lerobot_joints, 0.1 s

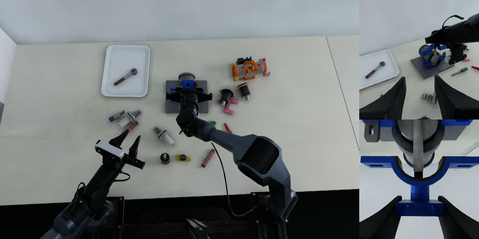R joints 53 117 -76 -87 43 -60, 434 -13 150, 88 -1 -47, 3 100 4, 44. L joints -36 36 -6 -32 -14 30, 221 179 213, 87 -45 -23, -46 -89 0, 42. Camera -5 42 993, 34 -2 -94, -3 -100 1
{"right_j1.pos": 53.2, "right_j2.pos": 116.8, "right_j3.pos": -76.4, "right_j4.pos": -86.8, "right_j5.pos": 43.4, "right_j6.pos": -59.7, "right_grip.pos": 44, "left_j1.pos": -36.3, "left_j2.pos": 36.1, "left_j3.pos": -6.1, "left_j4.pos": -31.7, "left_j5.pos": -13.8, "left_j6.pos": 30.1, "left_grip.pos": 43}

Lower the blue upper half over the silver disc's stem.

{"right_j1.pos": 53.7, "right_j2.pos": 117.5, "right_j3.pos": -74.7, "right_j4.pos": -87.8, "right_j5.pos": 43.4, "right_j6.pos": -58.0, "right_grip.pos": 0, "left_j1.pos": -36.3, "left_j2.pos": 36.1, "left_j3.pos": -6.1, "left_j4.pos": -31.7, "left_j5.pos": -13.8, "left_j6.pos": 30.1, "left_grip.pos": 42}
